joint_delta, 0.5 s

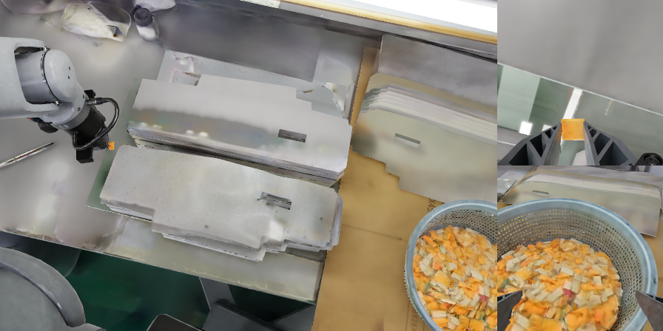R joints 5 49 -33 -119 51 6 34, 251 -401 155, 75 31 -58, 37 -93 -1, 82. L joints -48 -24 96 -102 127 -19 31, 301 401 43, 4 -10 -99, 87 48 -1, 15. Camera 101 7 824, 32 14 -94, 40 -92 0

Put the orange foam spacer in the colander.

L267407592360427395537485
